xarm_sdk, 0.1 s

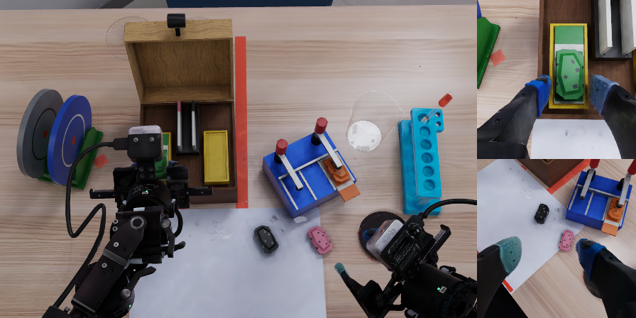R 187 -139 168, 54 58 -61, 73 -68 0, 50. L 335 128 88, 70 2 -71, 2 -100 -1, 34. Camera 29 10 901, 36 0 -93, -1 -100 0
right.set_servo_cartesian([187.2, -139.2, 167.6, 179.9, -52.1, 47.0])
right.set_gripper_position(450)
left.set_servo_cartesian([335.3, 128.0, 88.5, -179.5, -44.6, 0.9])
left.set_gripper_position(306)

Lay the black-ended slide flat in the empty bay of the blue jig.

right.set_servo_cartesian([187.3, -139.1, 167.7, 179.9, -52.2, 46.9])
right.set_gripper_position(458)
left.set_servo_cartesian([332.4, 124.6, 97.6, -179.6, -44.7, 1.0])
left.set_gripper_position(311)
